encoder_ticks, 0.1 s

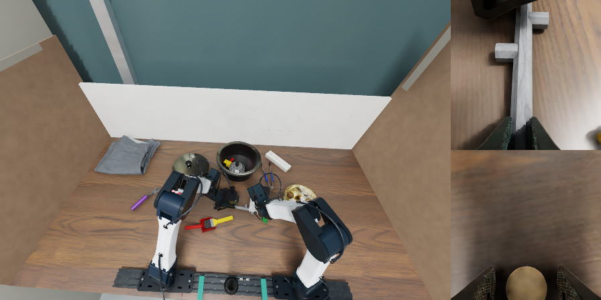R joints 29 102 44 -7 19 34, 336 -127 15, 50 -10 -86, -16 -99 2, 41. L joints -20 122 65 -20 48 74, 322 4 15, -11 -75 -65, -99 15 -1, 13. Camera -84 45 882, 67 1 -74, 5 -100 2
2381,3210,2549,1965,2264,2430,41,1817,3437,2787,1820,2599,2889,13

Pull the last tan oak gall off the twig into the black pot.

2379,3210,2552,1967,2264,2434,42,1814,3447,2778,1822,2562,2887,0
